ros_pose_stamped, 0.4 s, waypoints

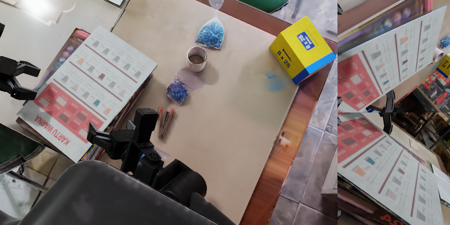R 232 222 85, 32 80 -51, 52 -60 -61, 107. L 236 432 85, 26 -81 -52, -57 -57 60, 107. Camera 158 -4 934, 20 11 -97, 48 -88 0
right_pose: {position: {x: 0.2323, y: 0.2222, z: 0.0851}, orientation: {x: -0.851, y: -0.174, z: -0.274, w: 0.412}}
right_gripper: {position: 0.1066}
left_pose: {position: {x: 0.2363, y: 0.4323, z: 0.0852}, orientation: {x: 0.847, y: -0.209, z: 0.257, w: 0.416}}
left_gripper: {position: 0.1066}

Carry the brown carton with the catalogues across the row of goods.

right_pose: {position: {x: 0.2317, y: 0.2343, z: 0.0600}, orientation: {x: -0.852, y: -0.177, z: -0.272, w: 0.411}}
left_pose: {position: {x: 0.2372, y: 0.4177, z: 0.0598}, orientation: {x: 0.845, y: -0.209, z: 0.259, w: 0.418}}
